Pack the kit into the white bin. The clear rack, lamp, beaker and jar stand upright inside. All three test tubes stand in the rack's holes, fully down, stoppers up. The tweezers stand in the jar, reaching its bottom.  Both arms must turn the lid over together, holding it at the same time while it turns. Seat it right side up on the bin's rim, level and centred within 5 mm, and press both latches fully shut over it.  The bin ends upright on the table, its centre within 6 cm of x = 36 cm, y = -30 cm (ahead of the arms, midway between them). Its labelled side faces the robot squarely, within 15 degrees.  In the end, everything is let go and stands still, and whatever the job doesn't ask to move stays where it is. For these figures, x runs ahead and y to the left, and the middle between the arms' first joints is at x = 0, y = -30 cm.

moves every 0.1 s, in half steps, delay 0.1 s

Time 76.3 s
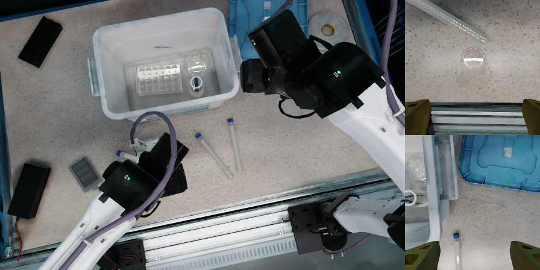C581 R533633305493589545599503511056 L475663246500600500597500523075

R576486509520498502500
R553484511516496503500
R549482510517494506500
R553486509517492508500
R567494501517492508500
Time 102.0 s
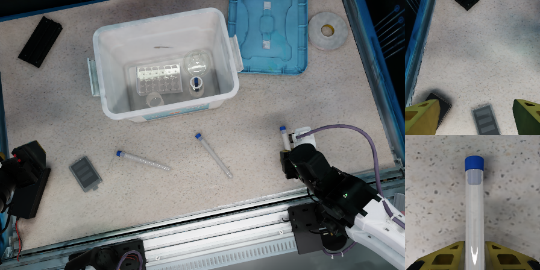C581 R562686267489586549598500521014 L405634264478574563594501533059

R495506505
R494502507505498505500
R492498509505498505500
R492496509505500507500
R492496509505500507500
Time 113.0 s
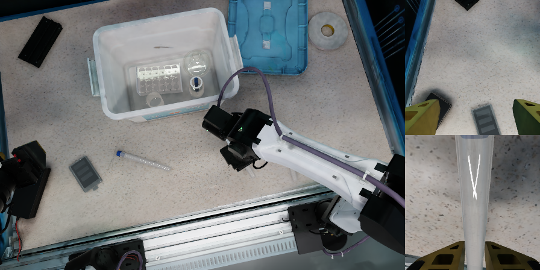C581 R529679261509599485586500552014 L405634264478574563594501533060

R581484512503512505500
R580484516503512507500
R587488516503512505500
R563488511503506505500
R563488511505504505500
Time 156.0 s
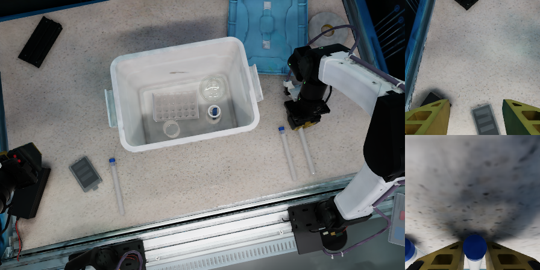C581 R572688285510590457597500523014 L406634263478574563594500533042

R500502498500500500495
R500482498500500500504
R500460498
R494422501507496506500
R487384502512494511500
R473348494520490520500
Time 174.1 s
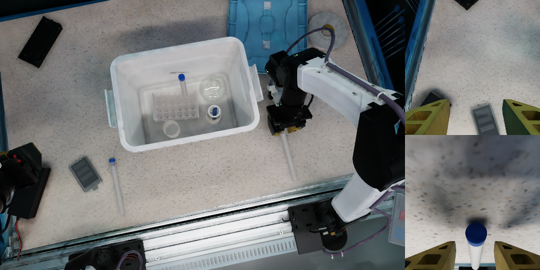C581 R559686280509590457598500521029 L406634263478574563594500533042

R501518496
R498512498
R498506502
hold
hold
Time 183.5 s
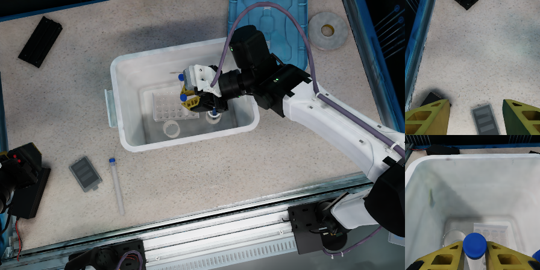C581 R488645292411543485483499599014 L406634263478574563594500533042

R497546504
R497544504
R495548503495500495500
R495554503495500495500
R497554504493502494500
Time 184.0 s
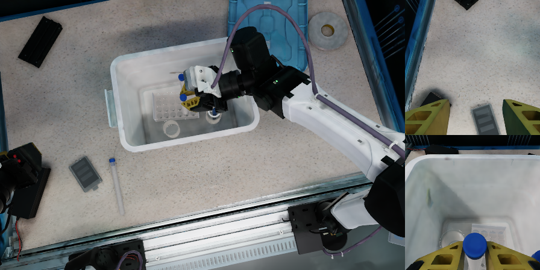C581 R488645293410542486483497598014 L406634263478574563594500533042

R497554504493502494500
R499552504491502492500
R499550506491502492500
R499550504491502492500
R497550504491502492500
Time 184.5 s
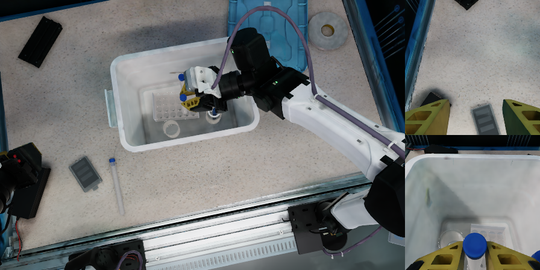C581 R488646293410542486483496598014 L406634263478574563594500533042

R499544504493502493500
R501542504493502493500
R502522502497502495500
hold
R502496500
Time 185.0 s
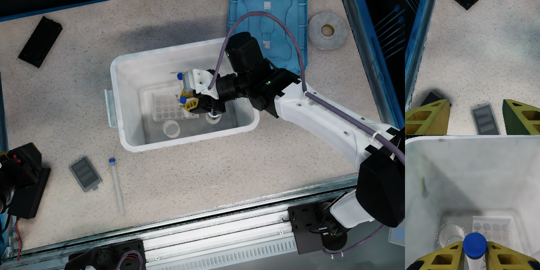C581 R487652293411544484483501599014 L406634263478574563594500533042

R502496500
R502496500
R502496500
R502496500
R500496500
R500496500
R502496500
R502496500
R500496500500500500517
R500496500500500500517
R500496498500500500511
R501494496
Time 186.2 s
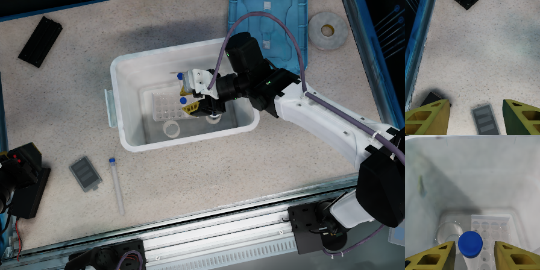C581 R487653294412545486484500599029 L406634263478575563594500533042

R499492496
R499492496
R507482497 L515520497484500497500
R515472499 L530540494469502492500
R523464497 L543558488456502485500
R529456496498498502500 L547566479448500483500
R539446508500502498500 L546564464444498483500
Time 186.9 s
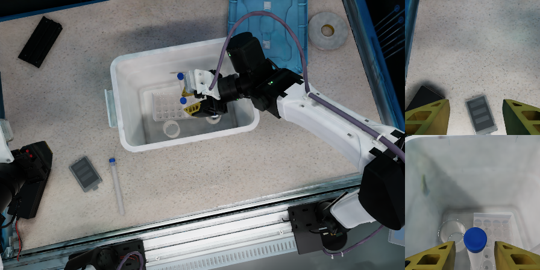C581 R489652293412546486484501599030 L410639264483583554596500529042

R545442517503508495500 L544562454442496484500
R552438523500520492500 L544560454442496484495
R558436526496532489500 L546560456442496486495
R568444528493540486500 L546558462442498486494
R578458530487546485500 L546556464441498488500
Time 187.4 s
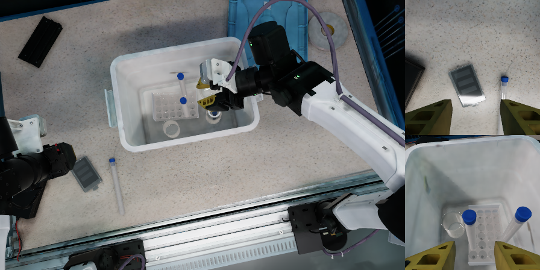C581 R498642296413549494494502600030 L419651261493597525596500527037

R587480532483550484500 L548552465443498488495
R596498532479552483500 L551550461443498488500
R575512521480540486500 L538536463455498491500
R576512519482540486500 L539532461455498491500
R580512518485540485500 L541532461453498488500
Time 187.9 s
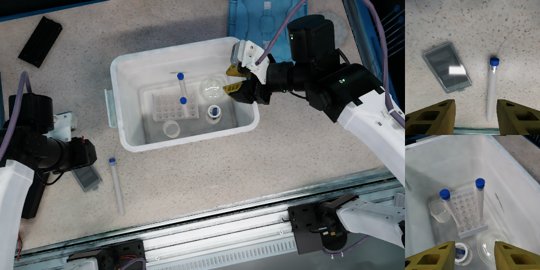C581 R513636301418555515522506597030 L427661260500600498597500525032

R574510517486536487500 L540530463455498489500
R582504517488540487500 L541534461451500488500
R587504514488542487500 L539532457447500487500
R576508509488538487500 L535524460453500488500
R580502508490540488500 L532524464454498487500
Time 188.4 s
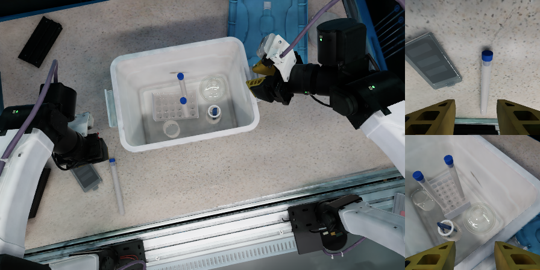C581 R530636304429563531546509588030 L433670260504597476597502523032

R584500507490544488500 L527522467456498487500
R573504505492538490500 L524514470462498488500
R579500502492542490500 L522506464467500489500
R584500499492544490500 L519492459473500492500
R571502500493538493500 L516488460477500493500
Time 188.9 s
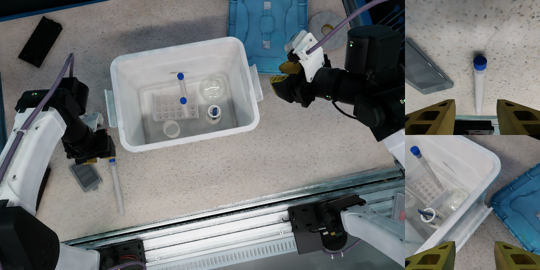C581 R543634304441567545566508575030 L435674261507594467597501523032

R578500499495540493500 L516488460477500493500
R582502496495544493500 L514490460477500493500
R572506498493538493500 L513490464478500496500
R578504496495540493500 L508492469482500496500
R584506497495544493500 L505492476488500498500
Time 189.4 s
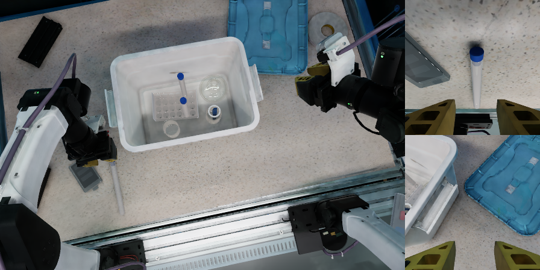C581 R555633303453569555580506560030 L436673258509592461597500523032

R576510495495540493500 L501494484492500498500
R581508494495542493500 L500496492
R587508495493544493500
R578508497493540493500
R575506495495538493500
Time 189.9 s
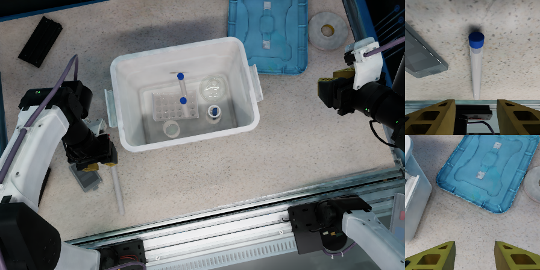C581 R571633302472571564593503537030 L437672255510590457597500523032

R569506494495536493500
R569506494495534493500
R558504495495530493500
R550504496497526495500
R542502496496524497500
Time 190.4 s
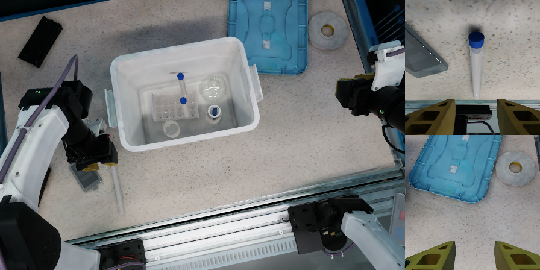C581 R580634301484573566597501523030 L437672256510590457597500523032

R540498496498522498500
R535498497498520498500
R533498497498518498500
R531498496498518500500
R531496496500516500500
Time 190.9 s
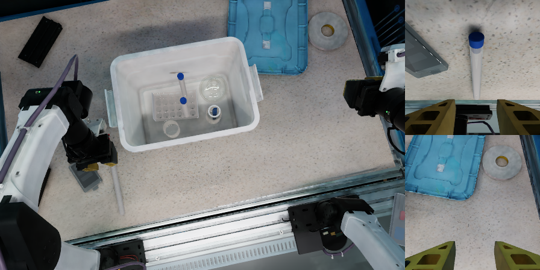C581 R584634300490574567599501514030 L437672256510590457597500523032

R527496499500514498500
R520494500500510498500
R514496501500508498500
R514496501500508498500
R514496503500508498500
R514496503500508498500
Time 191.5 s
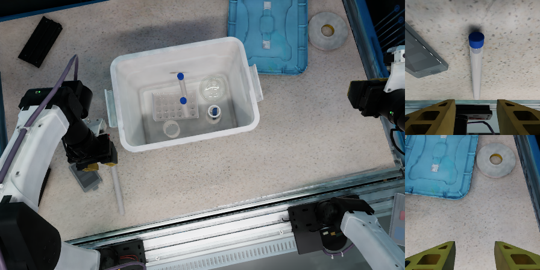C581 R587634300493574567599501510030 L437672256510590457597500523032

R512496502500506498500
R508496502
R504496503
R502496502
R500496502
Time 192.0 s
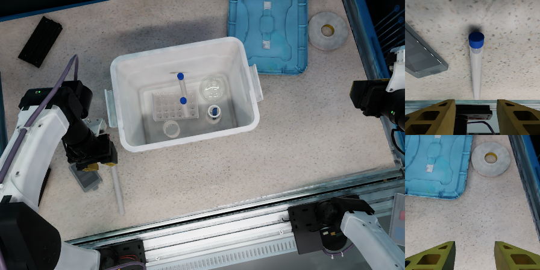C581 R588634300495574567600500507030 L437672256510590457597500523032

R500496502
R500496502
R500496502
R500496502
R500496502
R500496502
R500496502
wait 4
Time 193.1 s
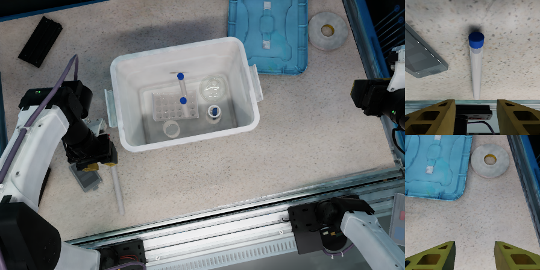C581 R588633300495574567600500507030 L437672256510590457597500523032

L500522502
L501544504
L502560502
L501562496
L501556496
L500538498
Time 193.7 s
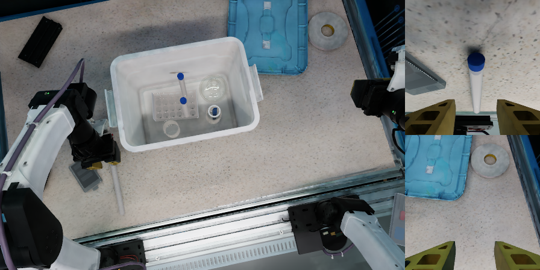C581 R588633300495574567600500507030 L437680257510590457597500523032

L501532496
L501528494
L502530492
L502530490
L502522488
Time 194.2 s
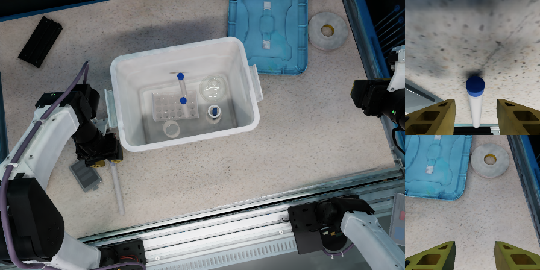C581 R588633300495574567600500507030 L436685259510591459597500523032

L503520486
L503522484
L502524482
L502520482
L503514484
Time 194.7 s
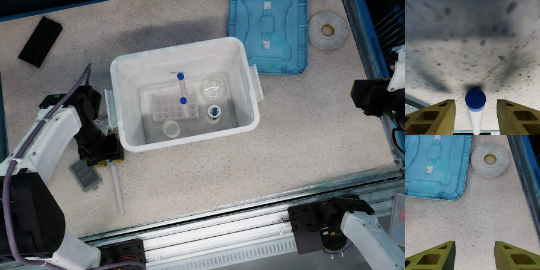C581 R588633300495574567600500507030 L436687258510591459597500523032

L503510486
L503510484
L503508484
L504508482
L503506486
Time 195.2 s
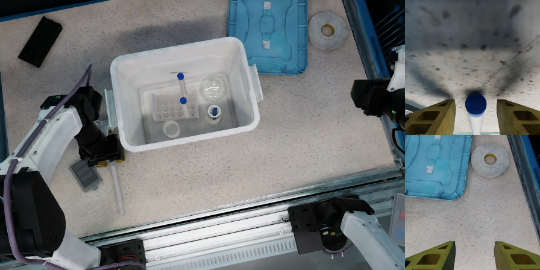C581 R588633300495574567600500507030 L436688258510591459597500523032

L502504492
hold
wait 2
L500502498500498500494
L500502498500498500494
L502502498500498500488
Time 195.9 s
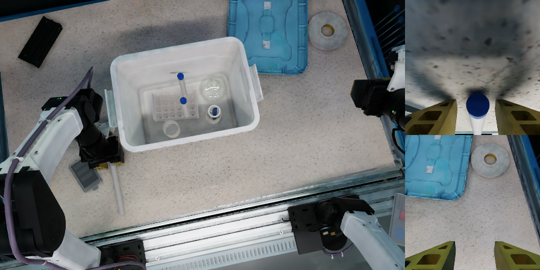C581 R588633300495574567600500507030 L436689257510590457597500523027

L502502500500498500488
L502500500500498500488
L502500502500498500491
L502500502500500500492
L502500502500500500492
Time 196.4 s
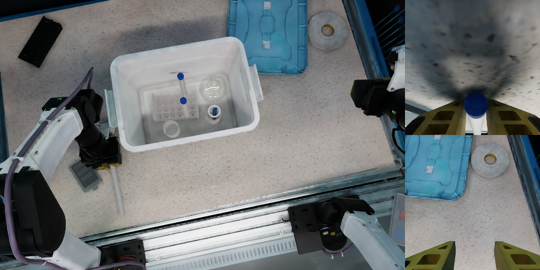C581 R588633300495574567600500507030 L436689256510590457597501523014

L502500502500500500495
L502500502500500500504
L496480501
L492460500
L485428501510500500500
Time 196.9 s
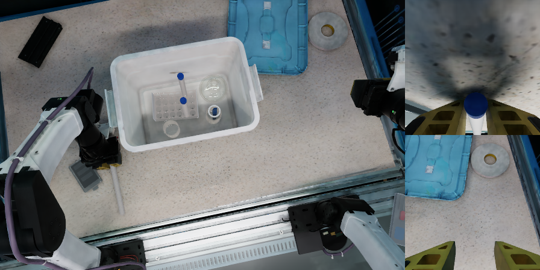C581 R588633300495574567600500507030 L436689256510590457597501523014

L481394502518500502500
L482360500532500504500
L482340498542498506500
L490338498543498509500
L500346500539498510500
